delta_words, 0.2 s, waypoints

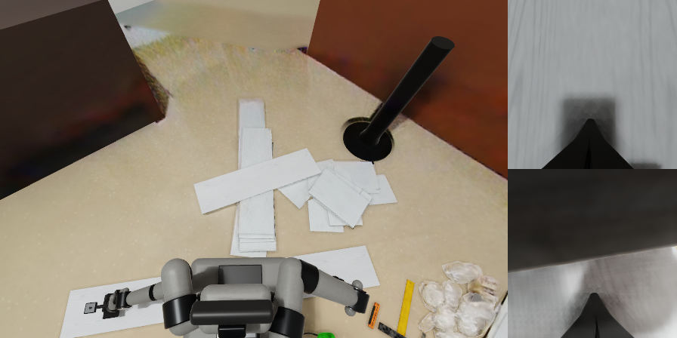R 224 1311 98, -78 61 13, 16 -1 99, 0. L -697 1311 -51, -67 74 -8, -12 0 99, 0. Camera 1331, 2 87 49, 100 -2 0

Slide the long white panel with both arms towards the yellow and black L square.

R right 7 down 3 near 3 tipaway 0 L right 16 down 8 away 2 ccw 1 tipright 1
